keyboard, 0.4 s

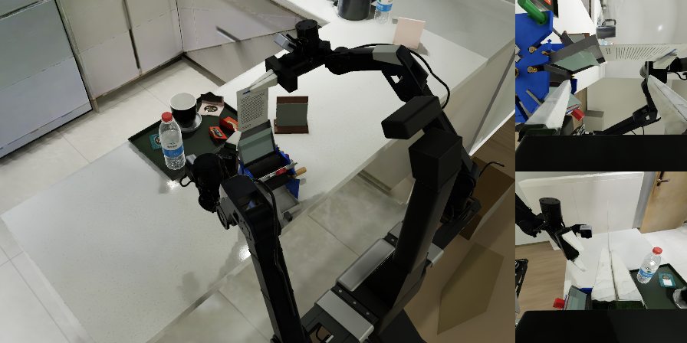R -12 784 971, -84 8 -53, -53 1 85, 1. L -56 897 850, 26 14 95, 5 -99 13, 98. Camera 1148, 0 75 66, 100 0 0

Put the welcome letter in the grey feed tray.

R> f20 w1 x1
